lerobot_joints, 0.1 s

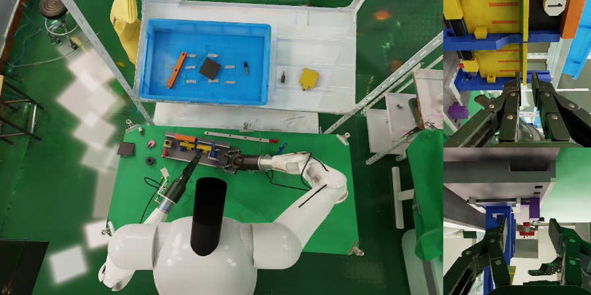R joints 89 -45 -112 59 0 -48 140, 373 -41 65, 18 81 -55, -98 21 0, 49. L joints -8 64 27 -72 -6 49 -4, 375 58 144, 85 -52 0, 0 0 100, 13. Camera 40 -42 1347, 30 -1 -95, -1 -100 1
{"right_j1.pos": 89.4, "right_j2.pos": -45.2, "right_j3.pos": -112.0, "right_j4.pos": 59.2, "right_j5.pos": -0.5, "right_j6.pos": -48.2, "right_j7.pos": 140.0, "right_grip.pos": 52, "left_j1.pos": -8.4, "left_j2.pos": 64.2, "left_j3.pos": 27.0, "left_j4.pos": -71.5, "left_j5.pos": -6.1, "left_j6.pos": 48.9, "left_j7.pos": -4.4, "left_grip.pos": 14}

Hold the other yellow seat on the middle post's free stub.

{"right_j1.pos": 92.4, "right_j2.pos": -40.5, "right_j3.pos": -113.3, "right_j4.pos": 62.6, "right_j5.pos": -2.0, "right_j6.pos": -50.1, "right_j7.pos": 140.8, "right_grip.pos": 93, "left_j1.pos": -8.4, "left_j2.pos": 64.2, "left_j3.pos": 27.0, "left_j4.pos": -71.5, "left_j5.pos": -6.1, "left_j6.pos": 48.9, "left_j7.pos": -4.4, "left_grip.pos": 14}
